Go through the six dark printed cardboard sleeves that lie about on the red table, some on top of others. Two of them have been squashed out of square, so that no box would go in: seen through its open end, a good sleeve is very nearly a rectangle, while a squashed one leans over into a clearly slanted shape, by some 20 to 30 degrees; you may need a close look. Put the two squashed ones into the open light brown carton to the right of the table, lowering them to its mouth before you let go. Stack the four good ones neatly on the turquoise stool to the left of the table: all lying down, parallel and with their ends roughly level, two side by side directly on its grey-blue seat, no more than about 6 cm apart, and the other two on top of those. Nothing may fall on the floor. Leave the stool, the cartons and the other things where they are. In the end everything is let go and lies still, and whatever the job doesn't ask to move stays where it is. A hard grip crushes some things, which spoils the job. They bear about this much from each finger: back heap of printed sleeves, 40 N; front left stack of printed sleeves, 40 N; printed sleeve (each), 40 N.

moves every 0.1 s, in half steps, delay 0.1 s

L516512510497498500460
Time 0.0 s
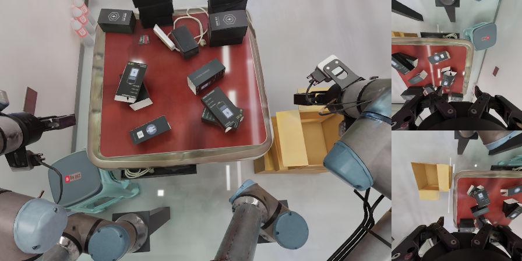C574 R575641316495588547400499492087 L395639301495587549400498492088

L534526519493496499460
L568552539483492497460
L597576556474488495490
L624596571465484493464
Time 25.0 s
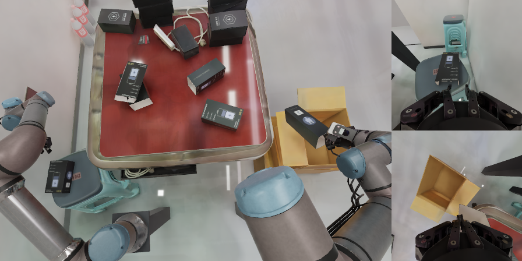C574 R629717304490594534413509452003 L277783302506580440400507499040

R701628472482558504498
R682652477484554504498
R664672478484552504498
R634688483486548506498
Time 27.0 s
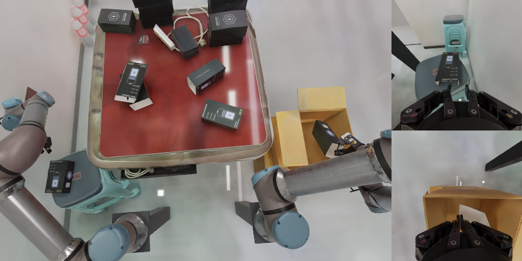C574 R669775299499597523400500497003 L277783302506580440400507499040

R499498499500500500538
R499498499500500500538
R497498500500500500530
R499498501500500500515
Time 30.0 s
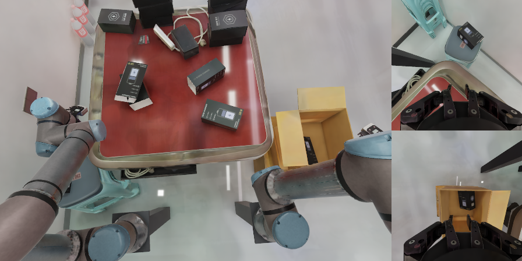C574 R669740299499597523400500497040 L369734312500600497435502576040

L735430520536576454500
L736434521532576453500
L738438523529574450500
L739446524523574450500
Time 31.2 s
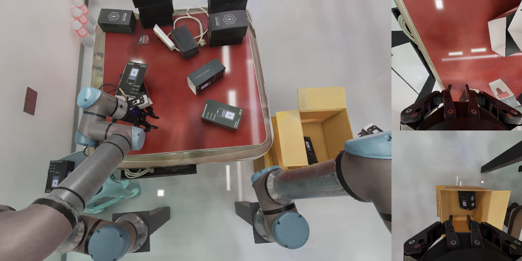C574 R669740299500597523400500497040 L454721324559580495515496599040

L710542557495542468500
L683548553497530477500
L658550551497522483500
L622544541498514490500
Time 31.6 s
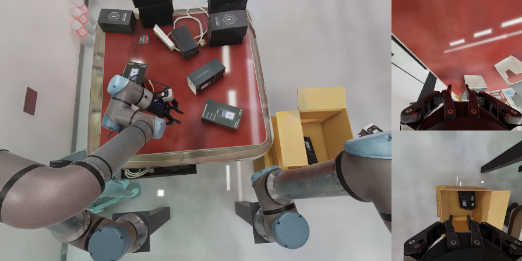C574 R669740299499597523400500497040 L478726331567572483530495595040

L594536533500508494500
L561524521
L537514514
L521508507
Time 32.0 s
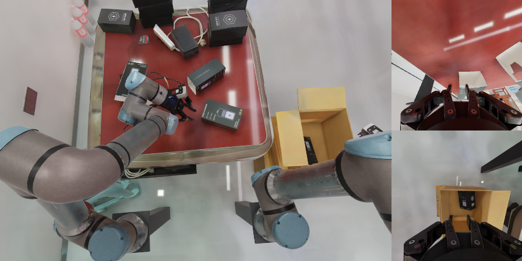C574 R669740299499597523400500497040 L488730335568571481533494594040

L511504503
L507500501
L503500500
hold
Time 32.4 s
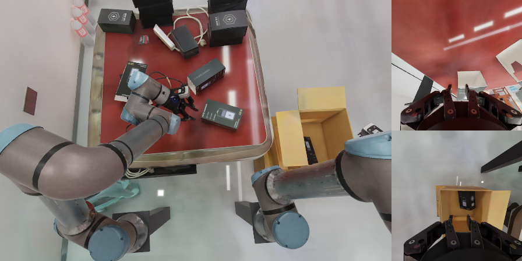C574 R669740299499597523400500497040 L490730335568571481533494594040

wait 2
L507524496
L514550491
L530572487500498500500
L544588481
L552586481
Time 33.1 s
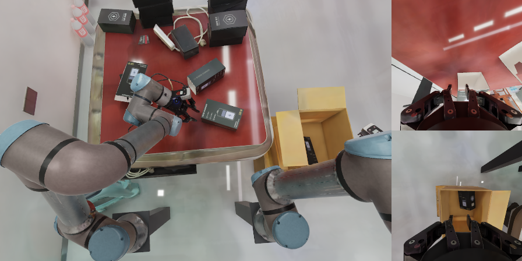C574 R669740299499597523400500497040 L492736334568571481533494594040

L555580481
L548564483
L541552487
L527534490
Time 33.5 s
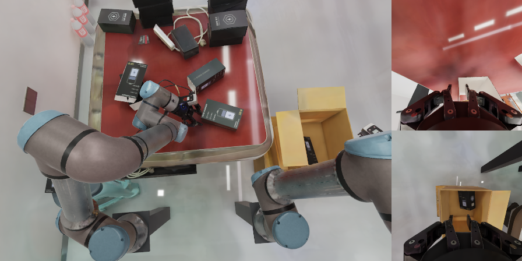C574 R669740299499597523400500497040 L499745332568571481532494594040

L515522493
L507512496
L503508497
L501504499
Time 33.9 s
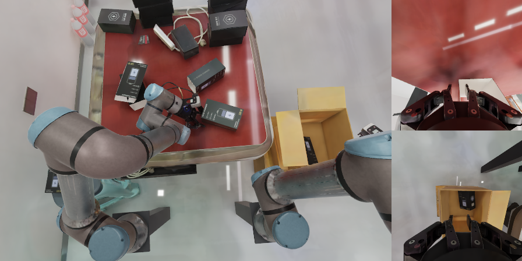C574 R669740299499597523400500497040 L501747332568571482532494594040

hold
hold
L500502500500498500460
L500502500500500500460
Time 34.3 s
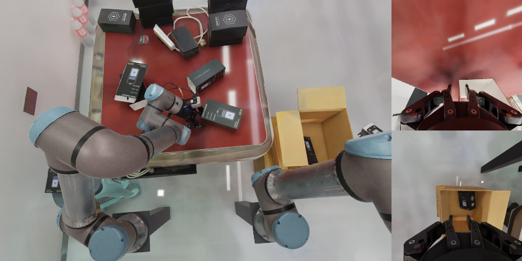C574 R669740299499597523400500497040 L501748332568571482532494595040

L500500500500500500460
hold
L500500500500500500471
L500500500500500500486
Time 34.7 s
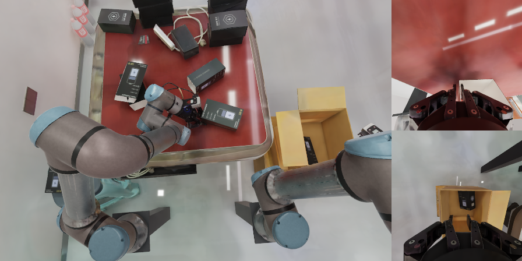C574 R669740299499597523400500497040 L501748331568571482532494595003

hold
hold
L500476500
L500454500
L500428500
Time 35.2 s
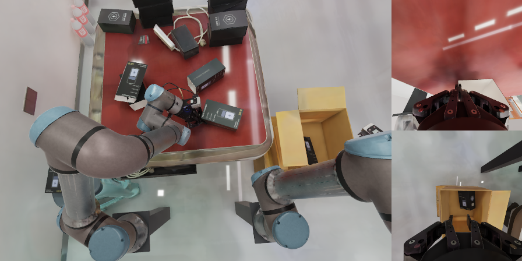C574 R669740299499597523400500497040 L501747331568571481532494595003

L500408500
L500414500
L501422501
L501444501
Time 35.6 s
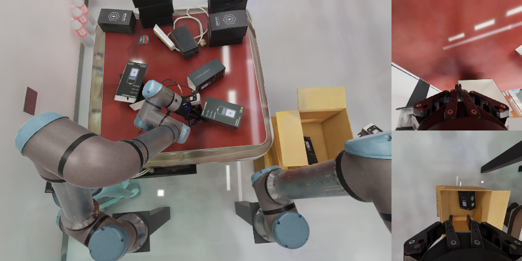C574 R669740299499597523400500497040 L501737331568571481532494595003

L501464501
L501478501
L501488501
L501494501
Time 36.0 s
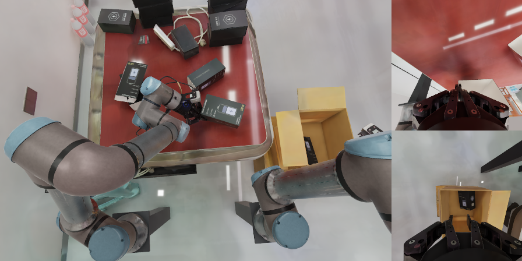C574 R669740299499597523400500497040 L501733331568571481532494595003

hold
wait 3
L476504490
L450504479
L402504460500490500498
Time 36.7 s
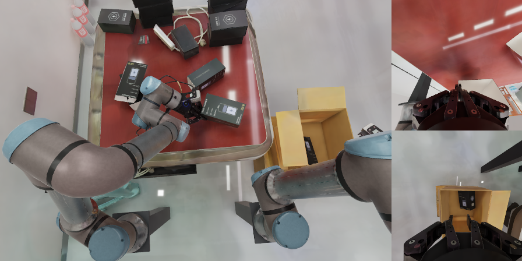C574 R669740299499597523400500497040 L500733331568571482532494595003

L359500444500482500498
L325496430500468500498
L303494422500458500498
L290492417500450500498
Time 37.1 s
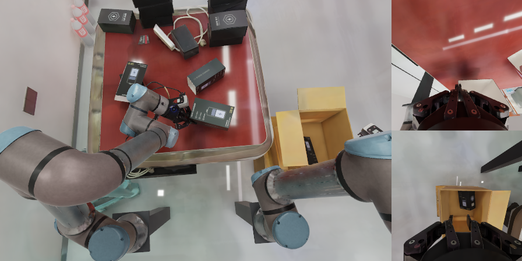C574 R669740299499597523400500497040 L483733325570571488524494597003

L281492415500442500498
L278490415500436500498
L276490415500432500498
L274488413500426500498
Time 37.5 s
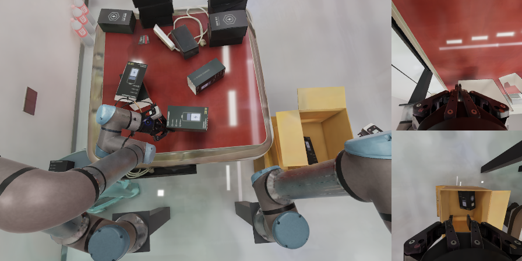C574 R669740299499597523400500497040 L457732315570571505500493600003

L274488413500422500498
L274488413500420500498
L274488413500418500498
L274486413500416500498
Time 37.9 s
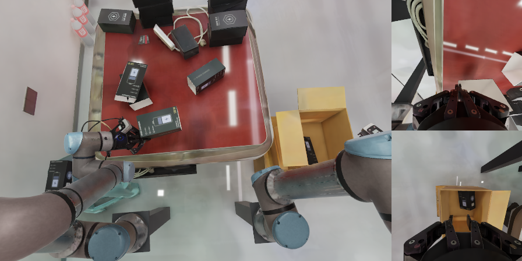C574 R669740299499597523400500497040 L429730305565571527468493594003

L274486413499414499498
L274490413499414499498
L274492411500414500498
L276498409500414500498
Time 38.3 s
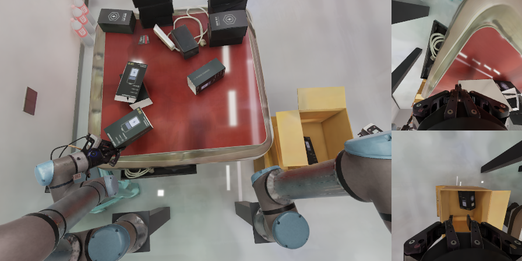C574 R669740299499597523400500497040 L402729296552571548437494577003

L276504406500414500498
L277514405500418500498
L277522402500420500498
L281540398499424499498
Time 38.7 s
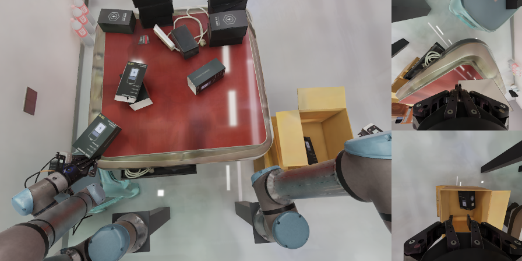C574 R669740299499597523400500497040 L375729285532571563414493551003

L285552396500426500498
L301580392500432500498
L316606390500436500498
L357642394500442500498
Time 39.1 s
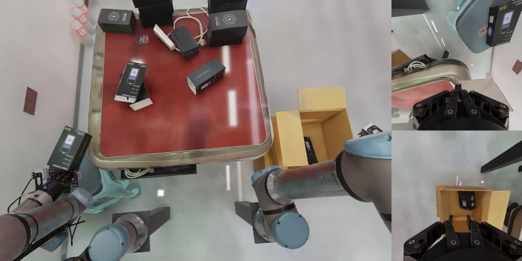C574 R669740299499597523400500497040 L350736273512571570403493523003

L394670399500448500498
L433696409500460500498
L462712416499474499498
L479714424499484499498
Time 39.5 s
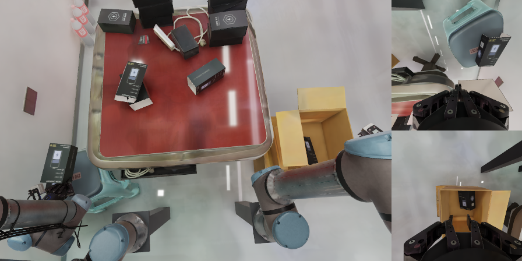C574 R669740299499597523400500497040 L337757262498571571400493503003

L491710432499492499498
L491696446
L490684456
L487664470
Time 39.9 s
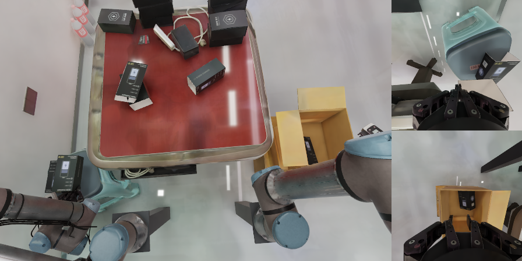C574 R669740299499597523400500497040 L335781255495571570400494500003

L484648482
L486626489
L486608494
L490584496
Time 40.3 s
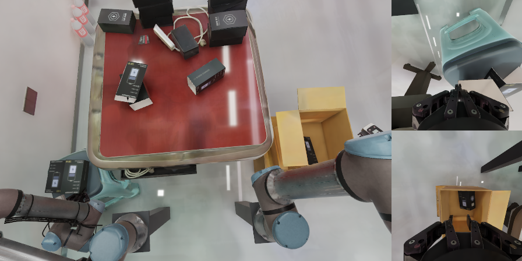C574 R669740299499597523400500497040 L332798253495571570400494500003

L493566496
L497544497
L499528499
L500516500
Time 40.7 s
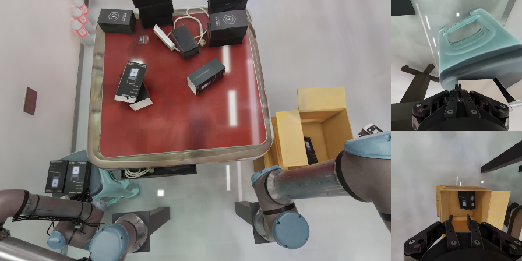C574 R669740299499597523400500497040 L331805252495571570400494500003

L501508499
L501504499
hold
hold
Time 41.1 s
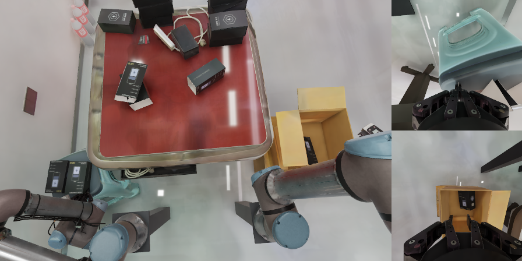C574 R669740299499597523400500497040 L331806252495571570400494500003

hold
L501500499500500500538
L501500499500500500538
L501498499500500500538
L501498499500500500538
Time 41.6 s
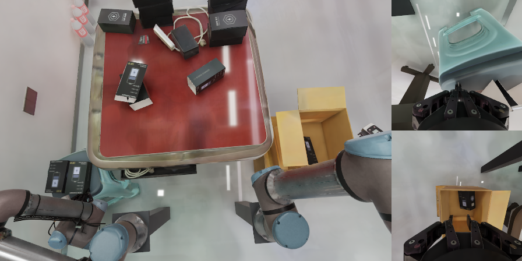C574 R669740299499597523400500497040 L332806252495571570400494500013

L500498500500500500527
L500498500500500500512
hold
hold
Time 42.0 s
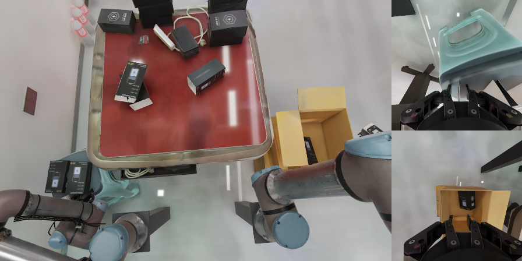C574 R669740299499597523400500497040 L332806252496571570400494500040

hold
R475496506 L498482484
R448494510501502501500 L501464467
R396490521503504503500 L504432442
R353486530504504504500 L505404421
R314482539507506507500 L506392419
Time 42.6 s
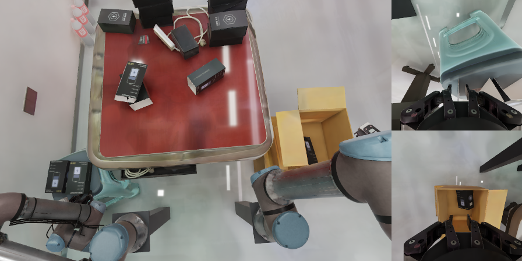C574 R661739300499597523400500498040 L332801248495571570400494500040

R290480543509506508500 L506388425
R274478545510508510500 L506404442
R267478544511508511500 L505420458
R263478545511508511500 L504446473
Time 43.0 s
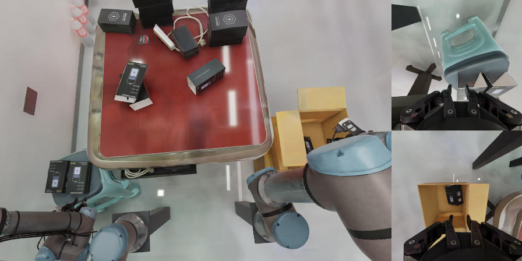C574 R636737306496596527400496500040 L332788239495571570400494500040

R261478544513510513500 L503466486
R261478544513510513500 L501482493
R260476542516510513500 L501492496
R260476542516510513500 L501496499
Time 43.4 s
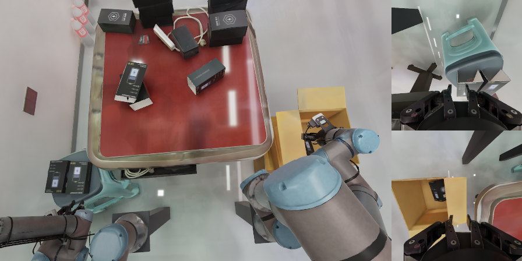C574 R608734311493594532400491504040 L332784237495571570400494500040

R260474539517510514500
R260474539517512514500
R260474539517512514500
R260472539519512515500
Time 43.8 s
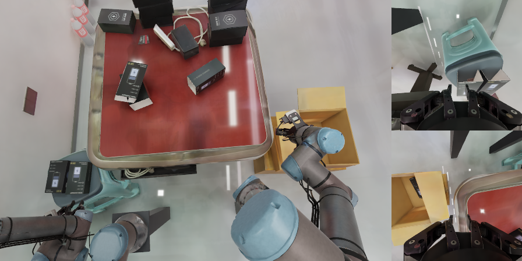C574 R579731317490592539401486508040 L333784237495571570400494500040

R259472538519512515500
R260472537519512515500
R259472535519512515500
R259470535519514515500
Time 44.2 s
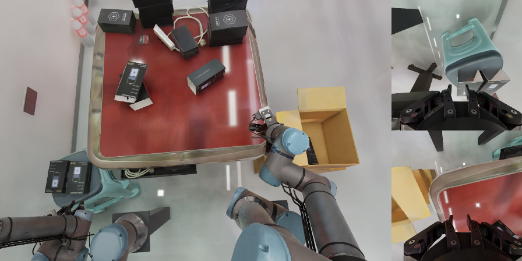C574 R551728322487588546403479511040 L333784237495571570400494500040

R260468537519514515500
R259468538519514515500
R257468537521512515500
R257468537520512514500
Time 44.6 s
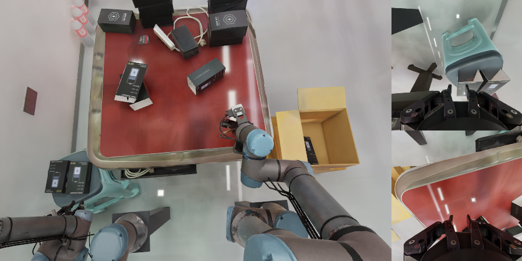C574 R523724326485583553405473515040 L333784237495571570400494500040

R257468537520512514500
R257470537520512514500
R257470537520512514500
R257472537520512514500
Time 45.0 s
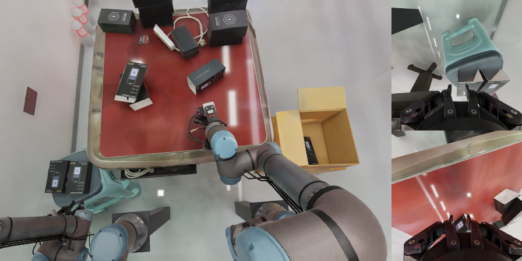C574 R494720331483578561407467517040 L333784237495571570400494500040

R256472538519512513500
R256474538517512511500
R256474538517510511500
R259476538516510510500
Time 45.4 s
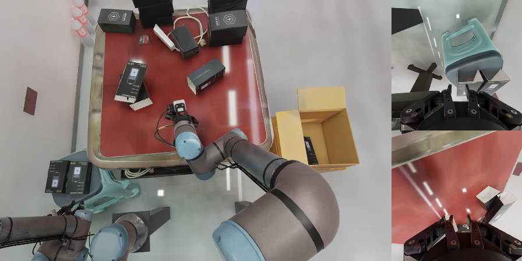C574 R465717336483572568410461519040 L333784237495571570400494500040

R259478538516510510500
R260480539514508508500
R259480541514508508500
R267484541513508507500
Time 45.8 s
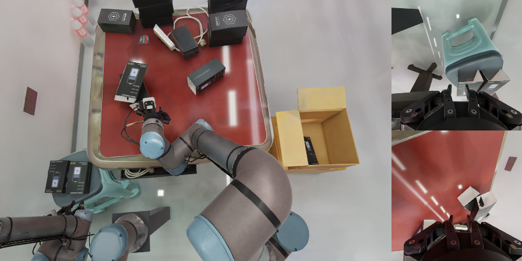C574 R437714342483566573412456520040 L333784237495571570400494500040

R276486541510506507500
R302488536507506504500
R328492533506504503500
R366494526
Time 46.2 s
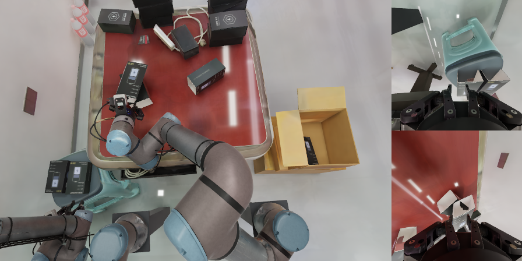C574 R411712347483563576414453520040 L333784237495571570400494500040

R396496521
R431500513
R458502509
R477502503
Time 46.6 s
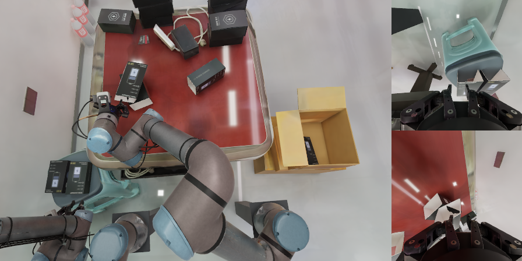C574 R399711349483562577414452520040 L333784237495571570400494500040

R487502502
R494502500
R497502500
hold
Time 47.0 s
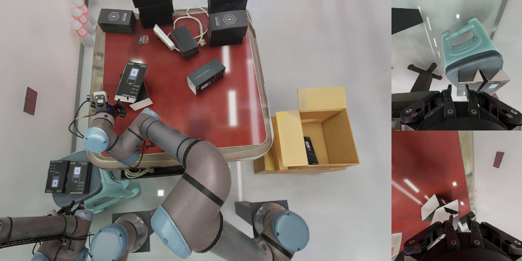C574 R398711349484562577414452520040 L333784237495571570400494500040

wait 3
R493524510
R485548519
R478568537
R474580555499502499500
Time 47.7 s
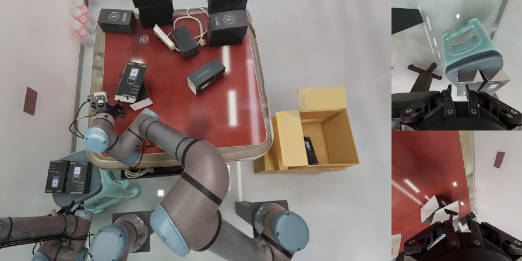C574 R396715350484562577414453520040 L333784237495571570400494500040

R477578564
R480572567
R484558560
R488546550
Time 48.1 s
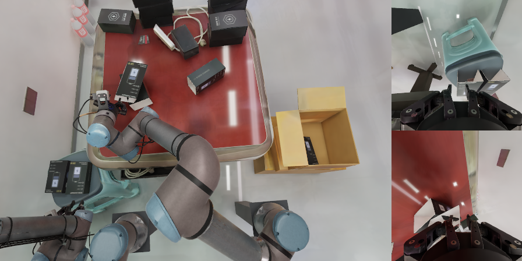C574 R394724358485563576414453521040 L333784237495571570400494500040

R493530535
R495518523
R499510513
R499504507
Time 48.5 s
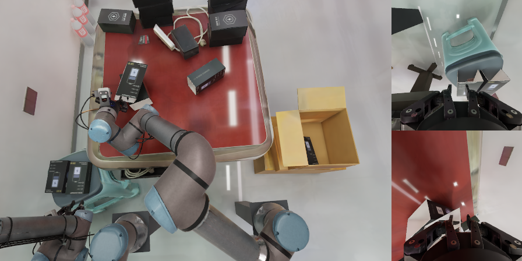C574 R393727362485563576414453521040 L333784237495571570400494500040

R499502504
hold
R500500503500498500460
R500500503500498500460
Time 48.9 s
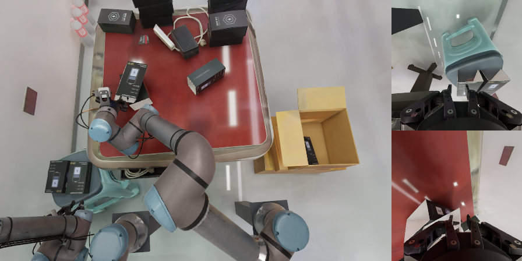C574 R393728362485563576414453521040 L333784237495571570400494500040

R500500503500500500460
hold
R500500500500500500468
R500500500500500500483
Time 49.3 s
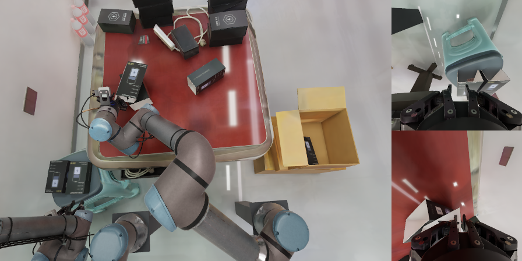C574 R393728362484563576414453521003 L333784237495571570400494500040

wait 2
R500478500
R500456500
R500430500
R500406500
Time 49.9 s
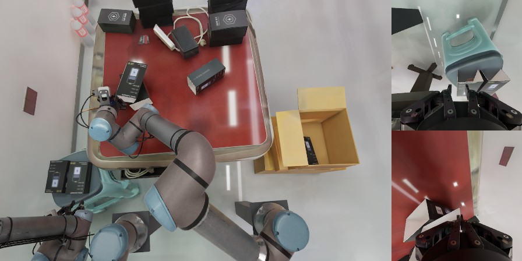C574 R393726362485563576414454521003 L333784237495571570400494500040

R500408500
R500418500
R500440500
R500460500
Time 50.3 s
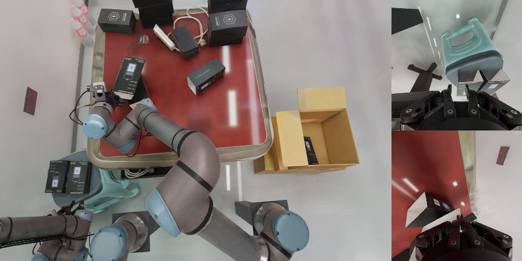C574 R393716362485563576414454521003 L333784237495571570400494500040

R500474500
R500484500
R499490501
R499496501
